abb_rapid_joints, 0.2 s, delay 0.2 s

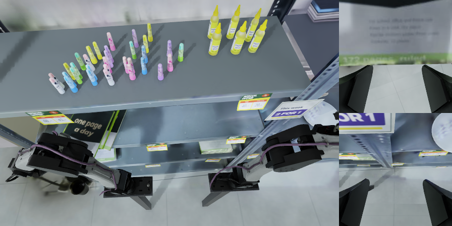R joints -92 93 88 -87 -56 -95, 109 -512 223, 83 -1 -56, 1 -100 3, 87. L joints 81 106 64 -58 42 106, 135 497 36, 64 -24 -73, -36 -93 -1, 80. Camera -171 49 931, 50 -1 -87, -5 -100 -1
T_ROB_R: MoveAbsJ [-92.3,93.0,87.5,-87.1,-55.7,-95.0], vmax, fine, tool0;
T_ROB_R: g_MoveTo 87.0;
T_ROB_L: MoveAbsJ [80.6,105.8,63.9,-57.9,42.3,105.6], vmax, fine, tool0;
T_ROB_L: g_MoveTo 79.5;

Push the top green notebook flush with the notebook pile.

T_ROB_L: MoveAbsJ [72.7,103.4,58.9,-48.5,44.5,92.8], vmax, fine, tool0;
T_ROB_L: g_MoveTo 80.2;
